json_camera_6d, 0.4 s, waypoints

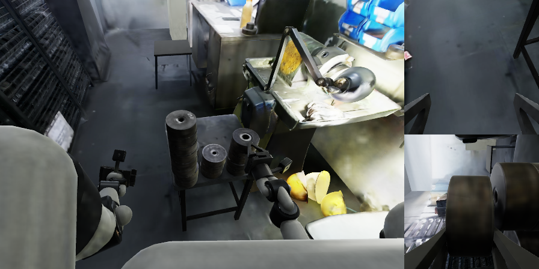R 168 52 710, -20 -67 72, -4 74 67, 42. L -345 163 857, -15 -5 99, 98 15 16, 89. Base. Camera 723, 4 -72 -69
{"right": {"position": [0.168, 0.052, 0.710], "rotation": [0.979, -0.102, 0.177, -0.045, 0.738, 0.673], "gripper": 0.042}, "left": {"position": [-0.345, 0.163, 0.857], "rotation": [0.160, -0.987, -0.022, 0.976, 0.155, 0.155], "gripper": 0.089}, "base": [0.000, 0.000, 0.000]}

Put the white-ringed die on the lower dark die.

{"right": {"position": [0.174, 0.049, 0.709], "rotation": [0.980, -0.104, 0.170, -0.040, 0.732, 0.680], "gripper": 0.027}, "left": {"position": [-0.345, 0.163, 0.856], "rotation": [0.160, -0.987, -0.022, 0.976, 0.155, 0.155], "gripper": 0.089}, "base": [0.000, 0.000, 0.000]}
